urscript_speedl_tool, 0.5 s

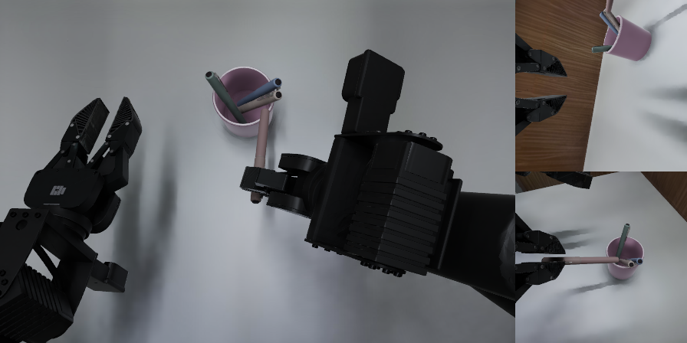R -16 532 57, -45 88 16, 84 48 -25, 14. L -198 507 147, 11 47 88, -98 18 3, 33. Camera 702, -4 99 14, 100 4 0

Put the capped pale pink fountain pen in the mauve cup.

speedl(in_tool([0.066, -0.085, -0.039, 0.41, -0.41, 0.95]), a=5) # right
rq_move(255) # right
speedl(in_tool([0.000, 0.002, -0.001, -0.01, 0.00, 0.00]), a=5) # left
rq_move(174) # left
